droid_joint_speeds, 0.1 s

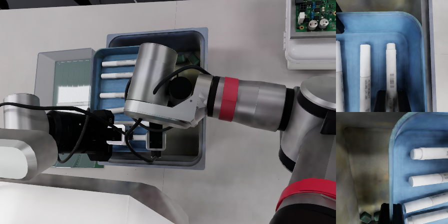R joints -57 -27 63 -104 135 -81 -13, 240 31 154, -1 23 -97, -4 97 23, 2. L joints -30 68 -61 -130 -134 -48 -71, 163 131 150, 2 -42 -91, -100 -4 0, 12. Camera 134 -186 856, 13 26 -96, 7 -96 -26

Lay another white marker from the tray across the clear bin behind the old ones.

[0.00, 0.00, 0.00, 0.00, 0.00, 0.00, 0.00, 1.00, -0.03, 0.01, 0.01, 0.00, 0.03, 0.01, 0.02, 0.93]
